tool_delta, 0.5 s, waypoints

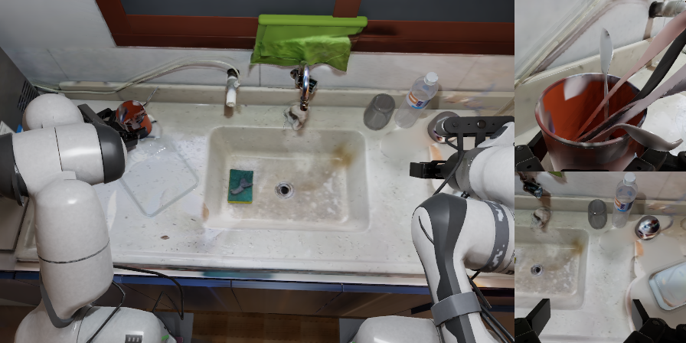R 360 782 347, 2 89 45, 100 -2 -1, 88. L -392 1126 668, 67 39 64, 69 0 -72, 88. Camera 1171, -1 92 40, 100 1 0

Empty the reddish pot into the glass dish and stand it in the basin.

L500499499500500500460
